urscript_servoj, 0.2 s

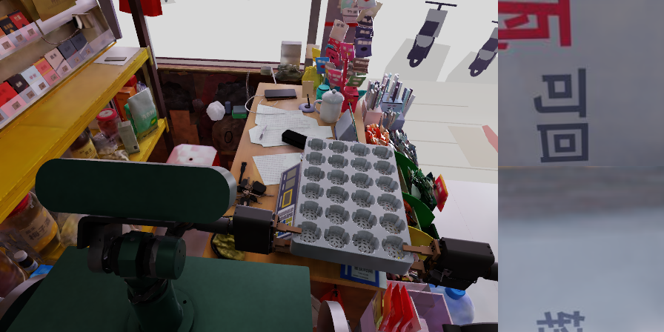R joints 105 -38 83 89 141 -81 3, 326 -416 142, 10 99 0, -2 0 100, 52. L joints 59 132 -75 -80 -52 77 -26, 351 -166 143, -10 -100 0, -2 0 100, 52. Base. Camera -81 -110 772, 73 9 -68, 11 -99 -2
servoj([1.8402, -0.6704, 1.4473, 1.5536, 2.4676, -1.4067, 0.0451]) # right
rq_move(71) # right
servoj([1.0363, 2.3024, -1.3039, -1.3984, -0.9000, 1.3443, -0.4532]) # left
rq_move(71) # left
set_base([0.000, 0.000, 0.0000])

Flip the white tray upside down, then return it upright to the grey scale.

servoj([1.8376, -0.6704, 1.4434, 1.5498, 2.4681, -1.4072, 0.0464]) # right
rq_move(218) # right
servoj([1.0391, 2.3016, -1.3062, -1.3935, -0.9020, 1.3432, -0.4538]) # left
rq_move(216) # left
set_base([0.000, 0.000, 0.0001])
